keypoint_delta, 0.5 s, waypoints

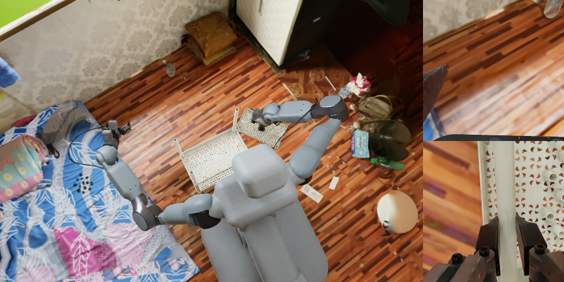R 269 1883 631, -8 100 3, 42 1 91, 15. L -531 1639 600, -2 59 81, 100 1 2, 101. Camera 2017, -2 96 28, 100 2 0

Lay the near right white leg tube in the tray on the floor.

R498575516522501507511501479
